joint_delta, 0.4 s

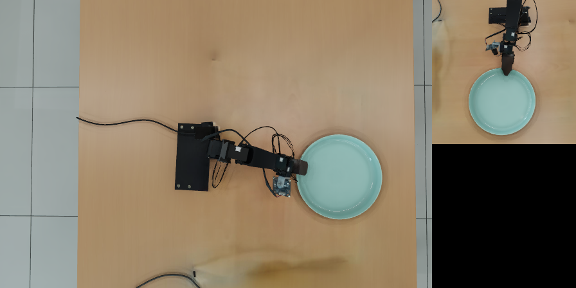R joints 100 5 35 5 -268, -34 -155 15, -13 -53 -84, 15 83 -55, 17. Camera 0 0 706, 2 3 -100, 0 -100 -3

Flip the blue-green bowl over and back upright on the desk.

R497532507476496483
